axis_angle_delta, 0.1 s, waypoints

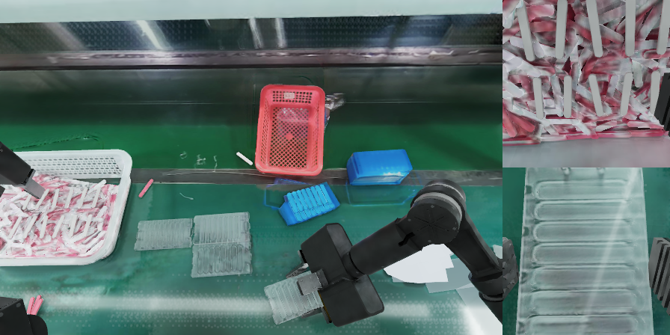R 318 -157 31, -18 50 -84, 94 33 -1, 68. L 490 422 115, 0 0 -100, -1 -100 0, 80. Camera 229 -85 619, 53 4 -84, 2 -100 -4

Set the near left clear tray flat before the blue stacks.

right position: -0.4 -0.5 -0.8; rotation: 0.16 -0.80 -0.57 0.4; gripper: 2.6
left position: 0.1 -0.3 0.2; rotation: -0.19 0.23 0.96 0.1
